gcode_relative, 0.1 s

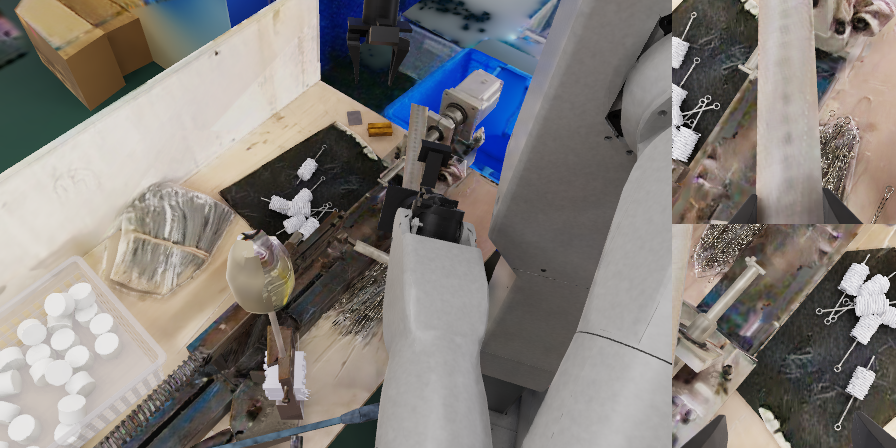R 379 -188 252, -7 42 -90, 95 30 6, 55. L 255 21 195, 22 -64 -74, -97 -16 -16, 28. Camera 199 542 893, 18 -54 -82, -95 -32 0

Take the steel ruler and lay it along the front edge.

T1 G91 G1 X11.8 Y-23.1 Z0.4 A-0.3 B0.8 C-1.2 S55.9
T2 G91 G1 X-10.5 Y-8.1 Z-1.1 A-1.3 B2.2 C-4.7 S0.0
